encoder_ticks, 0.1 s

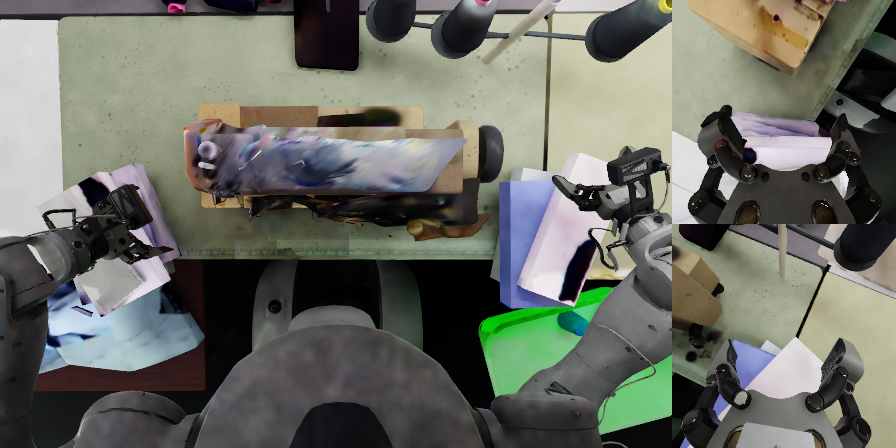R joints -104 -63 137 -113 -34 -45 65, 358 -455 200, 75 29 -60, 37 -93 2, 121. L joints 136 -36 -132 -124 35 -54 -47, 256 356 182, 29 -44 -85, -87 -49 -4, 121. Camera 298 -2 938, -7 1 -100, -1 -100 -1
870,1329,3602,766,1665,1536,2789,121,3594,1635,545,642,2447,1429,1508,121

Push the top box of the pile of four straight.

870,1329,3602,766,1665,1536,2789,121,3594,1636,557,641,2471,1421,1514,121
